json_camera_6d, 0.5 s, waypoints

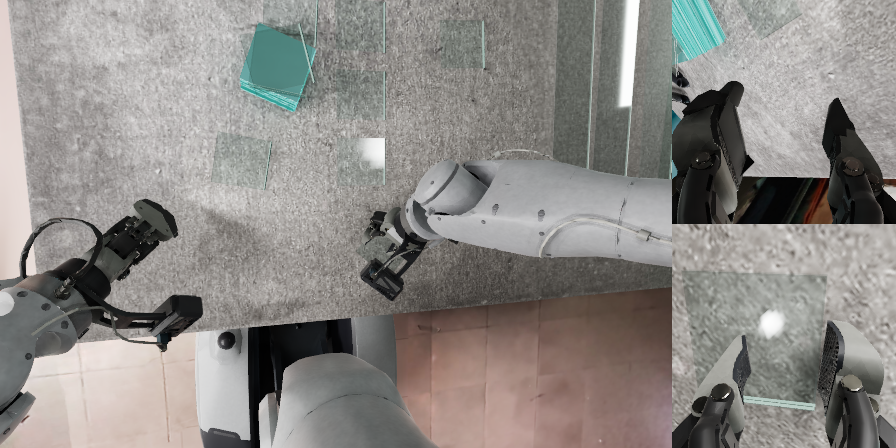R 86 34 738, -34 29 90, -79 -60 -10, 46. L -250 4 509, 22 -51 83, -68 53 50, 47. Camera 711, 21 11 -97
{"right": {"position": [0.086, 0.034, 0.738], "rotation": [-0.509, 0.746, -0.429, -0.793, -0.601, -0.104], "gripper": 0.046}, "left": {"position": [-0.250, 0.004, 0.509], "rotation": [0.696, 0.681, 0.229, -0.684, 0.530, 0.502], "gripper": 0.047}}

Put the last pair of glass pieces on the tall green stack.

{"right": {"position": [0.122, 0.074, 0.751], "rotation": [-0.690, 0.532, -0.491, -0.578, -0.813, -0.070], "gripper": 0.047}, "left": {"position": [-0.250, 0.004, 0.508], "rotation": [0.695, 0.681, 0.230, -0.684, 0.529, 0.502], "gripper": 0.047}}
